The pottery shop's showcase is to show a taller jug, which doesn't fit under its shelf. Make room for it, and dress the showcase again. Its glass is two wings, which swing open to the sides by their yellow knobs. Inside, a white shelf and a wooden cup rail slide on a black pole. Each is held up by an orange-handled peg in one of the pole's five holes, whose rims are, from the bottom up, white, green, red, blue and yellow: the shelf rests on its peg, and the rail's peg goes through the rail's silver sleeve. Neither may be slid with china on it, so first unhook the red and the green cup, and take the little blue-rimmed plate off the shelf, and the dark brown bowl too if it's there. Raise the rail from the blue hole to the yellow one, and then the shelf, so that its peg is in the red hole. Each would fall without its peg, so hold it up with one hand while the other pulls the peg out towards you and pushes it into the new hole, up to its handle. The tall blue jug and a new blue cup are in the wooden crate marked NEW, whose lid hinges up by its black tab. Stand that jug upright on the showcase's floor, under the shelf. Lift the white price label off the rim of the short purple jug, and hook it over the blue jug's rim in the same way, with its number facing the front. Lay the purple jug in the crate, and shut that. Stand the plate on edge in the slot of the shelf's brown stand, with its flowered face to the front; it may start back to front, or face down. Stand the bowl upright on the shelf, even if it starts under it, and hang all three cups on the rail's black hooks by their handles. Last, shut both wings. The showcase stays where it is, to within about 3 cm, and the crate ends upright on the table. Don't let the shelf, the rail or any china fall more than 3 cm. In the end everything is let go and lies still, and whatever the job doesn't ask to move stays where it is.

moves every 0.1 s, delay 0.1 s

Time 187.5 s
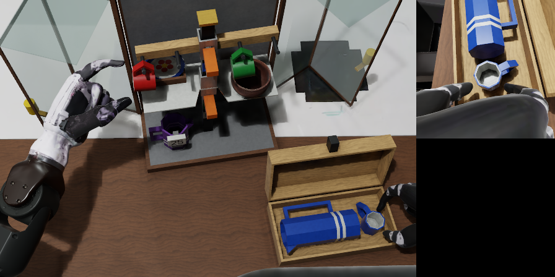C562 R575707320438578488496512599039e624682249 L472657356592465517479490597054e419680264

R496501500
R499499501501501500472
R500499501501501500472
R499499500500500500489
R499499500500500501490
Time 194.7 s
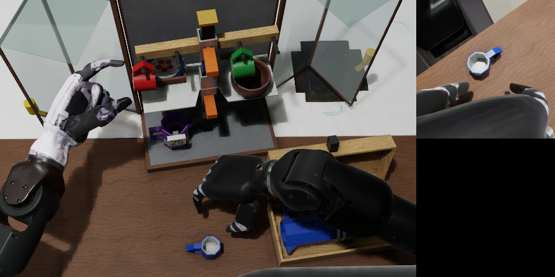C562 R507701317475587458420506560050e590668293 L472657356592465517479490597054e419680264

R508507489510510500500
R507508490508508501500
R505507492507506501500e501526479
R506507493507506500500e498530476
R504508491505507502500
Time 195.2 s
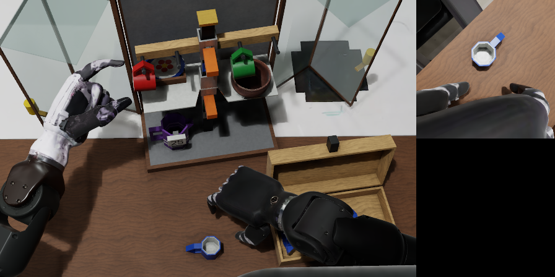C562 R512704316470594481431493572050e594676286 L472657356592465517479490597054e419680264

R502508489505506502500
R503506493504504501500
R500504493e495516486
R500502497e494512490
R498502496
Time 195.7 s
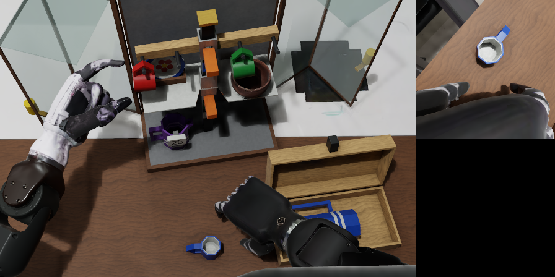C562 R513706314468594489435487575050e594682279 L472657356592465517479490597054e419680264

R499501498
hold
hold
hold
hold
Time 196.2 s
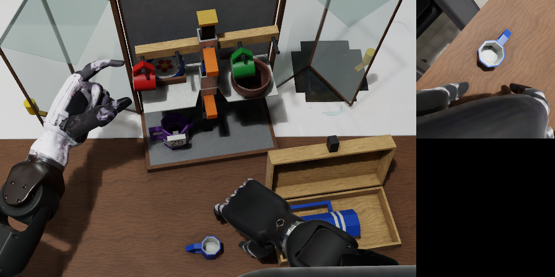C562 R513706314468594488435487575050e593684278 L472657356592465517479490597054e419680264

hold
R494503496
R489505493499499500500
R486506491
R492504495e484517486
R494504496e483519483
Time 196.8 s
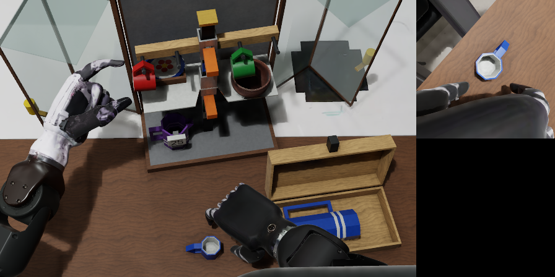C562 R509707312468594488434487574050e589686277 L472657356592465517479490597054e419680264

R492505494499500501500
R492505494
R493504496e486512488
R494504496499499499500e484513485
R492505494
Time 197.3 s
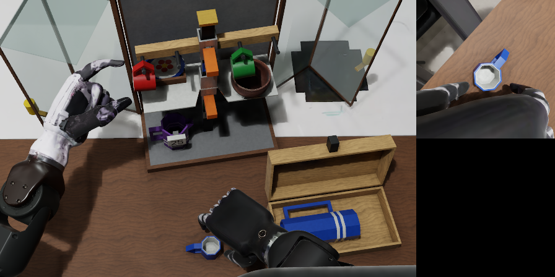C562 R506709309468594487433488573050e584692272 L472657356592465517479490597054e419680264

R495503497
R498502498
Re498503495
R500501500500499500466e498503496
R500500500500500500466
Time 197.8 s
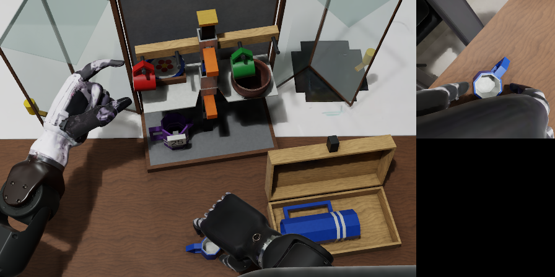C562 R505709309468594486433488573032e581694269 L472657356592465517479490597054e419680264

R500501501500500500489
R500501500500500500489
R500500500500500500489
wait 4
R500489500500500505490
R500477500500500511490
R506464510500502516490
R512457520500503518490e509498501
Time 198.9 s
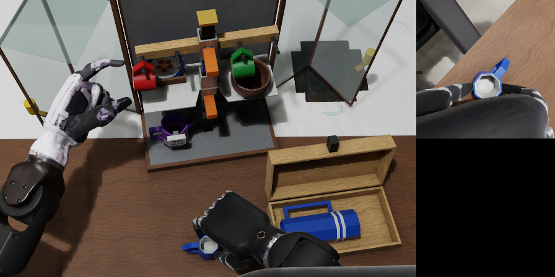C562 R503702308456588483434481573032e582694268 L472657356592465517479490597054e419680264

R519455530500504518490e511495504
R519455532500504520490
R522458534501505519490
R523462535500505518490
R523465534499504518490
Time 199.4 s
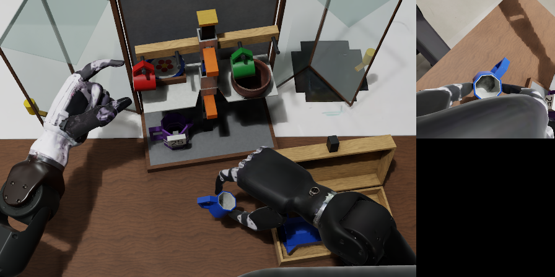C562 R511680322428567483448464577032e586692270 L472657356592465517479490597054e419680264

R522466533499505518490
R522469532499505519490
R520470531499504519490
R520473530499504518490
R519473529499504519490
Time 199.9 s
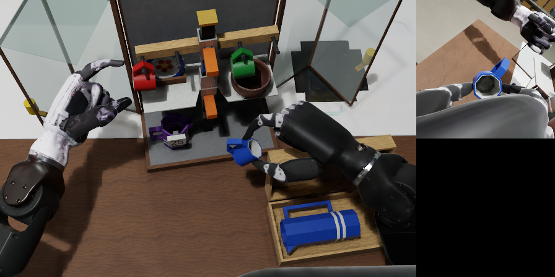C562 R521665337409538485467453582032e587690273 L472657356592465517479490597054e419680264

R518474527498504519490
R517476526498504519490
R513477524498504519490
R512478523498504519490
R510478521498504520490
